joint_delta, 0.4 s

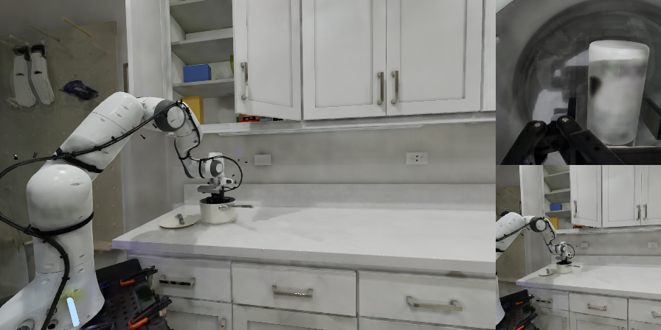R joints 6 36 21 -102 -18 135 10, 606 285 26, 2 1 -100, -42 91 0, 63. Camera 58 -678 342, 62 78 -4, 78 -62 -2

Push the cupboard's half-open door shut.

R495469507493511482496499
